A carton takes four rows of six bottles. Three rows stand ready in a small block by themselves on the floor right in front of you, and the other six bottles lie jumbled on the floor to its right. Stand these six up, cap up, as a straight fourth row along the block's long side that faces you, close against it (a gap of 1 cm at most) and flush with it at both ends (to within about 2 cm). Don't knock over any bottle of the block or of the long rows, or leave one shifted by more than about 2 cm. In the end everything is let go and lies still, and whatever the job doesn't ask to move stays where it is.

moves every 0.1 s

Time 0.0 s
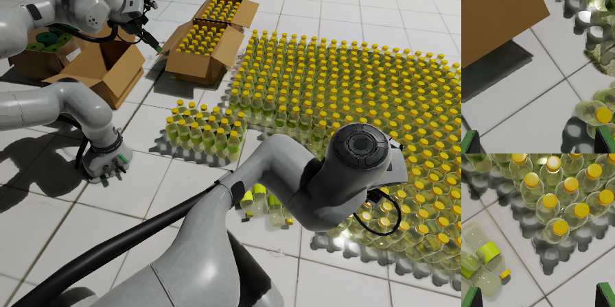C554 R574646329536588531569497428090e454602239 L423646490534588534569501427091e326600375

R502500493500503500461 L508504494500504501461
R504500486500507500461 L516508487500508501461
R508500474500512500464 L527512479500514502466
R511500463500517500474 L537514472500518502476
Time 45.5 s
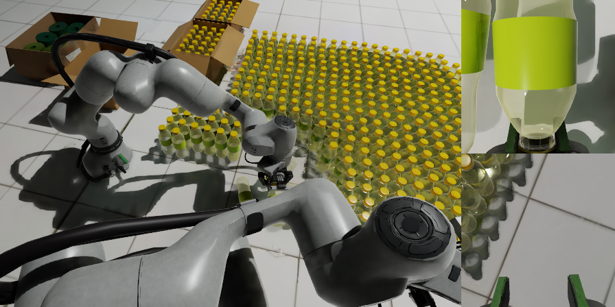C554 R589646279547588506516498401052e441604256 L542732375501599489400501495030e436614400

L480426516529490504490
L476421526530489504490
L474419535530489504490
L479439531522491502490
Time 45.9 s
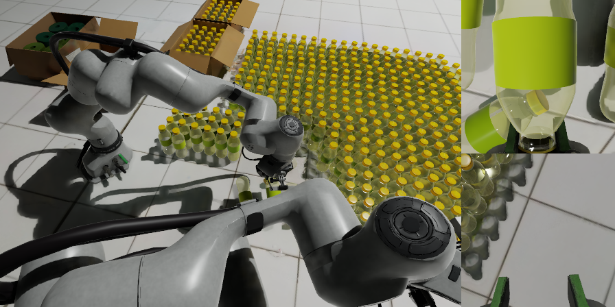C554 R589646279547588506516498401052e441604256 L537713379498599515401499488030e429608394

L474441535521492502490
L468440539522491503490
L456436543526490505490
L463447531520492503490
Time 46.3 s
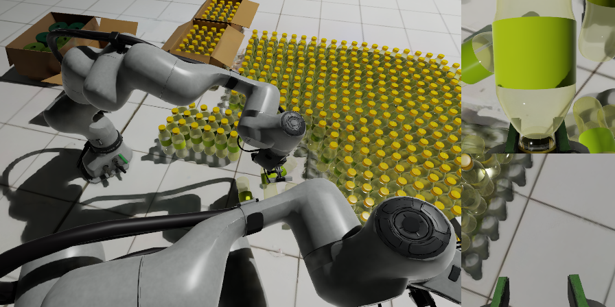C554 R589646279547588506516498401052e441604256 L531700389492594534402498482030e424603392

L457446529521492503490
L448449529523492503490
L437448532527491505490
L435452527526492505490
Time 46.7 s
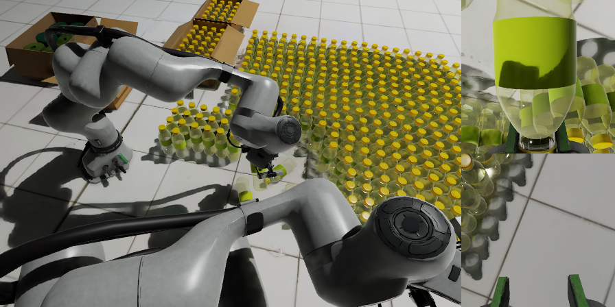C554 R589646279547588506516498401052e441604256 L519689395485584552403497475030e419598390

L436457522524492504490
L442463519521493503490
L443468518521493503490
L443471517521494503490
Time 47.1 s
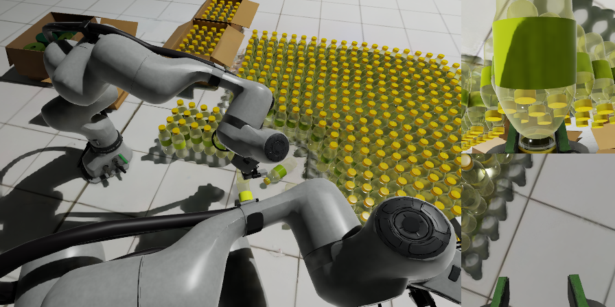C554 R589646279547588506516498401052e441604256 L504683397476572565405497469030e414595388

L447473515520494503490
L447476512521495504490
L446478510522494504490
L450479509521495504490
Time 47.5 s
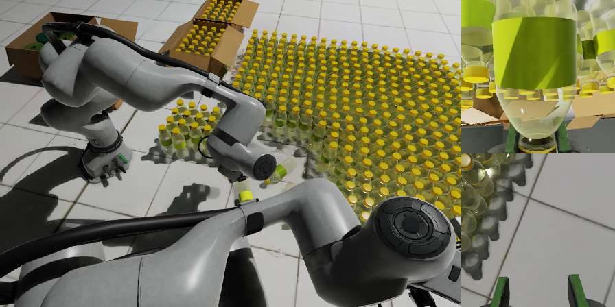C554 R589646279547588506516498401052e441604256 L489681398467558575407496463030e411594386

L450483507521495504490
L451487506522495505490
L457488506521496504490
L458494508522497505490
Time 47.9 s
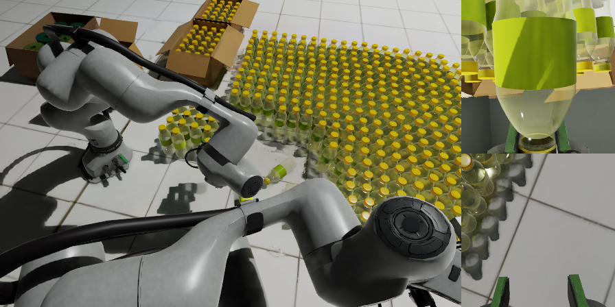C554 R589646279547588506516498401052e441604256 L476682398460543581410495457030e410595383

L460498509522497505490
L464497510520497504490
L470498513517498503490
L476496515513498501490
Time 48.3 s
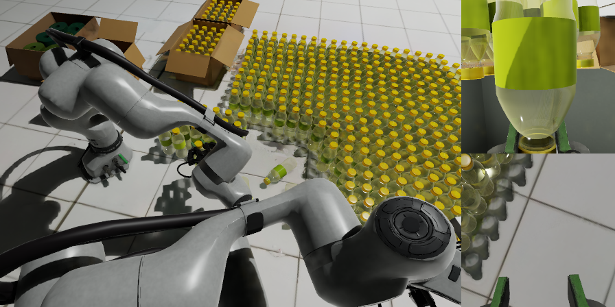C554 R589646279547588506516498401052e441604256 L467686399455530584411496455030e411598379

L480494516510499500490
L482491515509499499490
L485490513507500499490
L488489511506500498490
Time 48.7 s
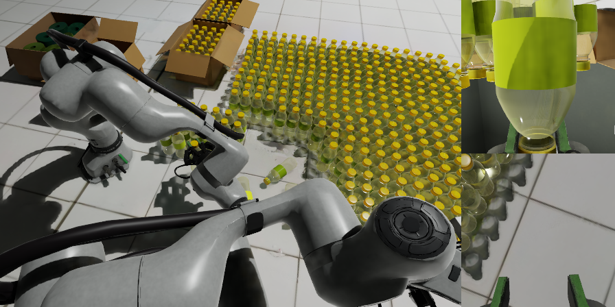C554 R589646279547588506516498401052e441604256 L462689402453524585412496453030e411599378

L491489510505500498490
L492490510504501497490
L493491511504501497490
L494492512503501497490
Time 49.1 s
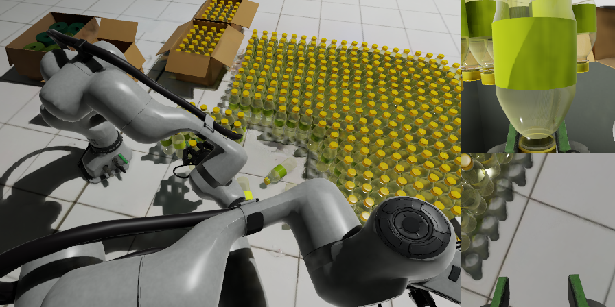C554 R589646279547588506516498401052e441604256 L460690403453522585412496452030e411599378

L495491512503501497490
L496489511503501497490
L497488509503501497490
L498487508503501497490
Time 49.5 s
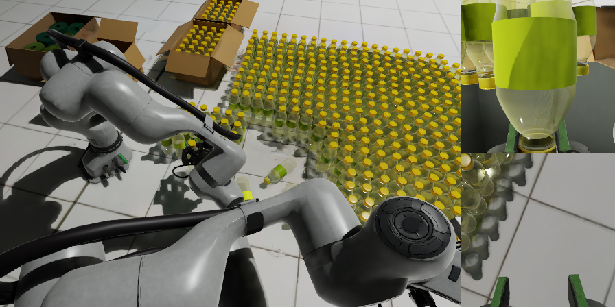C554 R589646279547588506516498401052e441604256 L459691404453521585412496452030e411599378

L499486508503501497490
L499486508503501496490
L499486508503501496490
L499486508503501497490
L499486508502501497490
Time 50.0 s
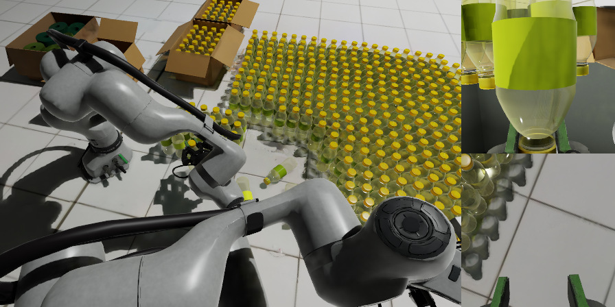C554 R589646279547588506516498401052e441604256 L459691404453521585412497452030e411599378

L499486508502501497490
L499486508502501497490
L499486508502501497490
L499486508502501497490
L499487508502501497490
L498488506502501498490
L498492504
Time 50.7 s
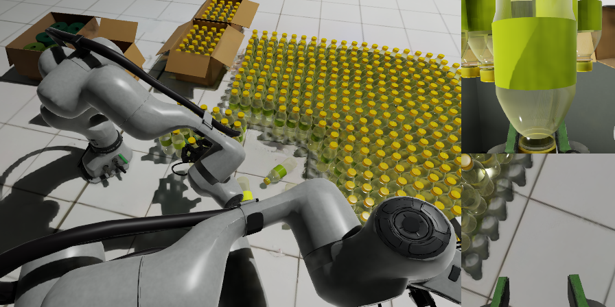C554 R589646279547588506516498401052e441604256 L459689406453522586412499452030e410598379

L499495502
L499497501
L500497501
L500497501
L500497500
L500497500
L500497500
L500497500
